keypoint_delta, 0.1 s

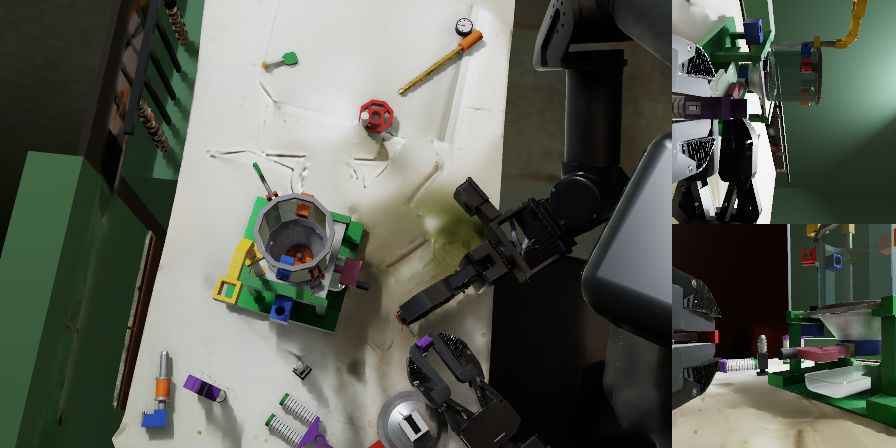R 104 1036 182, -86 1 -51, 1 100 0, 11. L 130 1032 130, -60 0 80, 80 -1 60, 19. Camera 1105, 0 96 30, 100 0 0

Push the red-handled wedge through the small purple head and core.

R502500498500511499500489499 L500500500489500492511500508
